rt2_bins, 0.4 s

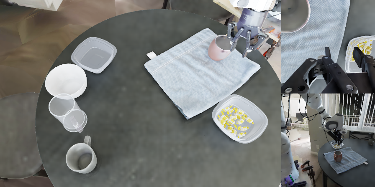R 545 37 172, 21 21 -96, 4 98 22, 46. Camera 1140 153 763, -30 -35 -89, -74 67 -1

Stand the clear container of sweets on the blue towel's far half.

0 192 166 113 138 150 138 121
